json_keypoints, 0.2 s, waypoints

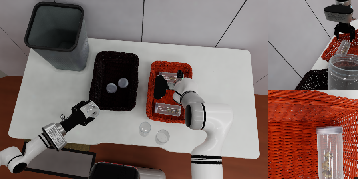R 533 -212 94, 50 -7 -86, 87 2 50, 61. L 328 158 194, 72 -63 -28, -66 -52 -53, 50. Camera 111 -47 1110, 33 4 -94, 11 -99 0
{"right": {"points": [473.9, -203.1, 197.8, 498.3, -212.8, 73.9, 568.7, -211.4, 114.2]}, "left": {"points": [241.3, 234.6, 227.4, 304.6, 140.0, 175.5, 351.3, 176.9, 213.0]}}

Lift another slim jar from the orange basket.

{"right": {"points": [473.8, -203.0, 197.8, 497.7, -212.9, 73.6, 568.8, -211.4, 114.3]}, "left": {"points": [230.1, 215.1, 207.0, 295.0, 121.1, 161.5, 332.4, 150.4, 185.5]}}
